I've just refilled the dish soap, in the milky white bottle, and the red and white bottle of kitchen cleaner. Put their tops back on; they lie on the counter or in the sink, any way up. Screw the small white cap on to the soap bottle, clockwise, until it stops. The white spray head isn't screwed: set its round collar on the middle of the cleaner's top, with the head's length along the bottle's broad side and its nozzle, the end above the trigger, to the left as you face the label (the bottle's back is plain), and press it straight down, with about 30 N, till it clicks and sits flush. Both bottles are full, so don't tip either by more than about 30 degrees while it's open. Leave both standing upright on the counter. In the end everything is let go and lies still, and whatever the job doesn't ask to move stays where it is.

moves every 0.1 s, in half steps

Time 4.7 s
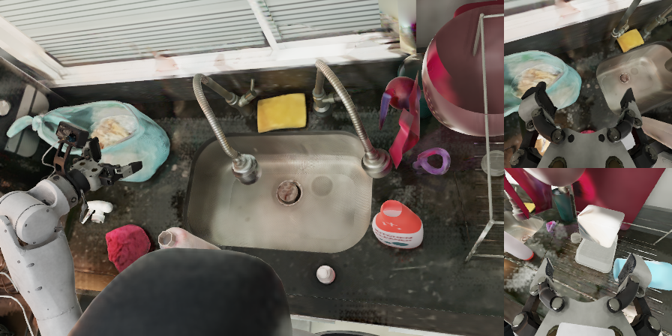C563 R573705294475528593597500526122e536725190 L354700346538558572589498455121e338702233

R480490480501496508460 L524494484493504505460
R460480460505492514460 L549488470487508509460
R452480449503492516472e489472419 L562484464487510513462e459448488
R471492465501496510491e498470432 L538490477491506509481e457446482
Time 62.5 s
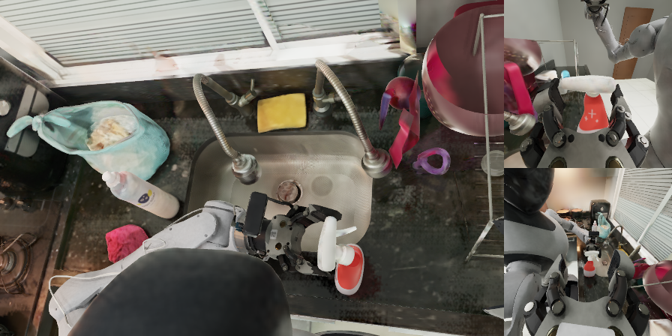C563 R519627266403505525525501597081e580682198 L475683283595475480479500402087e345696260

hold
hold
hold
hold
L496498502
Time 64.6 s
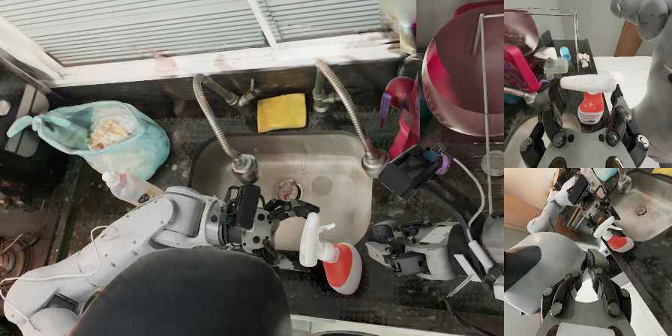C563 R487651275414550513548569554000e584652210 L468682284598511481481498402087e335678262

R455538514463504489500 L511480493509500531490
R455538514463504489500 L511484493509500531490
R455538514463506489500 L513484491511502531490
R459536512467506489500 L513486491510502525490
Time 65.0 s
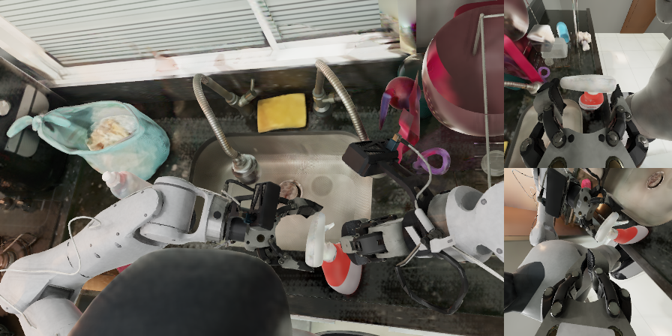C563 R478658277418558502555577532000e581639219 L469682285592536483483498402087e338671268

R465530509473504491500 L511486491506502519490
R471524509477502492500 L509488491505502514490
R483516506486502495500 L509488493503504506490
R487514505490502497500 L507488493502502504490
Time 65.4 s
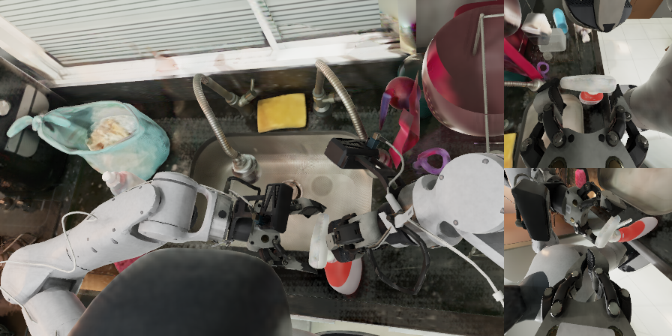C563 R474661279421561496559578521000e577632226 L470682284587546484482499402087e341669272

R486512505488502497500 L507492495502500504490
R485512507488502497500 L507490493502502502490
R487510505490502497500 L505492490502504502490
R489510505490502497500 L505490494502502502490
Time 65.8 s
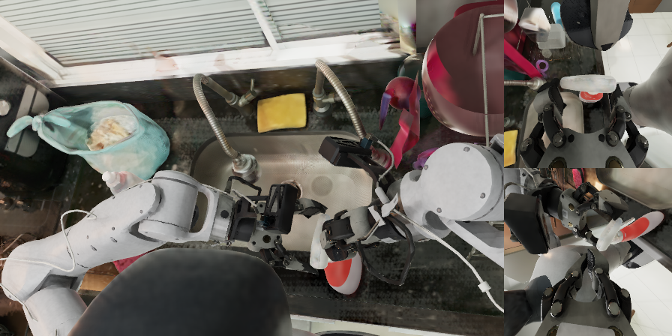C563 R471663279422562492561578514000e575630229 L470682284585549484482499402087e342668273

R489510505490502497500 L507490495502500502490
R489510505490502497500 L507492495502502502490
R492508503492502497500 L505492492
R496506504 L505490494
